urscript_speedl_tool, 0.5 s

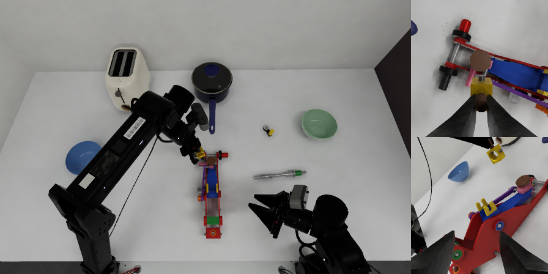R 130 651 122, -86 28 42, 50 58 64, 42. L -33 645 278, 41 91 -3, 34 -19 -92, 9. Camera 805, -1 90 44, 100 1 0

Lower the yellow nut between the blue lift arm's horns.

speedl(in_tool([0.000, 0.000, 0.000, 0.00, 0.00, 0.00]), a=5) # right
rq_move(131) # right
speedl(in_tool([-0.013, 0.138, 0.055, -0.34, 0.12, 0.45]), a=5) # left
rq_move(255) # left
